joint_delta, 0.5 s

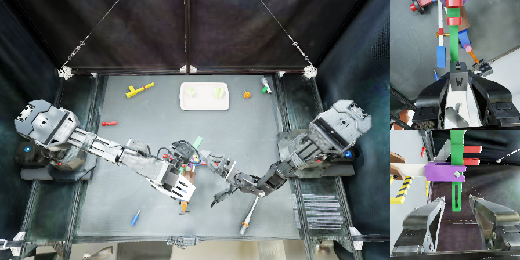R joints 35 13 45 -110 78 57, -51 -51 185, 51 86 0, -5 3 100, 37. L joints -23 18 -19 4 90 -84, -169 58 210, 6 -3 -100, -50 -87 0, 26. Camera -319 -5 974, 41 -2 -91, -2 -100 2

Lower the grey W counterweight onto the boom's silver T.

R500500500500500500499 L496489518497491497474
